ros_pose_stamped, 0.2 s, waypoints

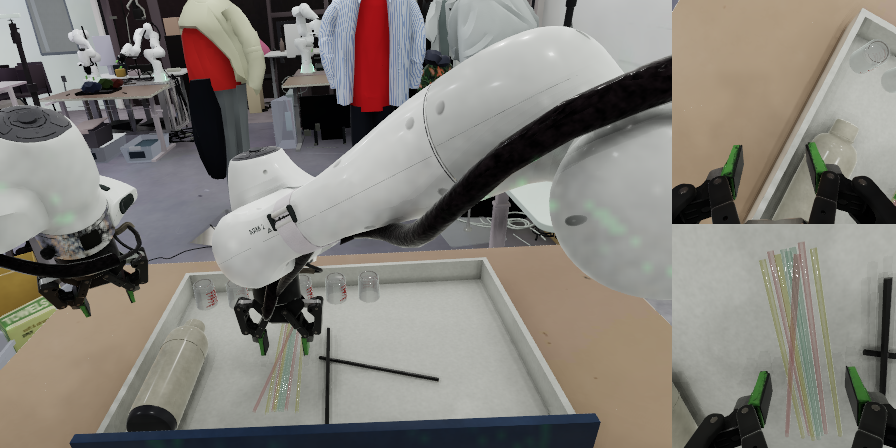R 480 77 39, 0 0 -100, -7 -100 0, 62. L 469 341 158, 37 20 -91, 49 -87 0, 54. Camera -97 -48 556, 89 4 -45, 1 -100 -7
right_pose: {position: {x: 0.4797, y: 0.0769, z: 0.0391}, orientation: {x: -0.999, y: 0.034, z: 0.001, w: 0.000}}
right_gripper: {position: 0.0624}
left_pose: {position: {x: 0.4687, y: 0.3412, z: 0.1578}, orientation: {x: -0.945, y: -0.245, z: -0.209, w: 0.052}}
left_gripper: {position: 0.0545}

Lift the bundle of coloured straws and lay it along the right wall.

right_pose: {position: {x: 0.4790, y: 0.0766, z: 0.0286}, orientation: {x: -1.000, y: 0.030, z: 0.000, w: 0.002}}
right_gripper: {position: 0.0622}
left_pose: {position: {x: 0.4688, y: 0.3410, z: 0.1570}, orientation: {x: -0.943, y: -0.245, z: -0.216, w: 0.056}}
left_gripper: {position: 0.0546}
